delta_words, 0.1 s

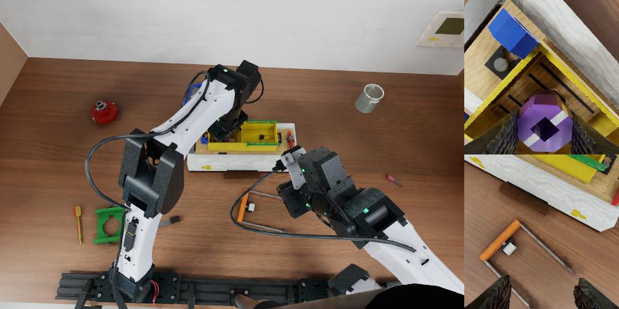R 146 646 245, -27 82 50, 88 -1 48, 43. L -11 714 428, -9 99 13, 73 -2 68, 34. Camera 836, 2 89 45, 100 -2 0

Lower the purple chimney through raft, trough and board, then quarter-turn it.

R right 0 open 1 L right 3 down 3 away 2 ccw 1 tipleft 1 close 34
